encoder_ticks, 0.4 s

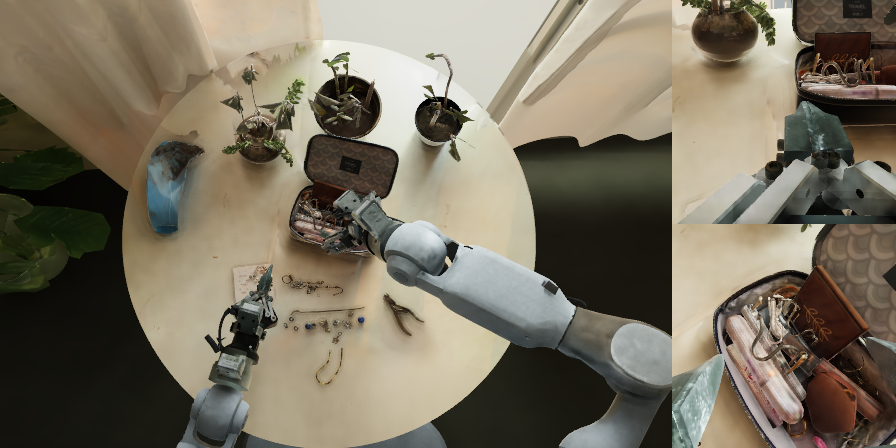R joints 26 63 -70 94 99 -41 17, 538 113 120, 32 48 -81, 83 -56 0, 88. L joints 100 -69 -30 -128 -15 10 -4, 416 225 98, 95 -12 -27, -13 -99 -1, 0. Camera 269 71 1353, 20 3 -98, 15 -99 0
2341,2763,1254,3113,3169,1581,2236,88,3187,1261,1708,593,1878,2165,2000,0

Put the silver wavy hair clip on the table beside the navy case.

2402,2811,1187,3065,3193,1598,2183,88,3187,1261,1708,593,1878,2165,2000,0
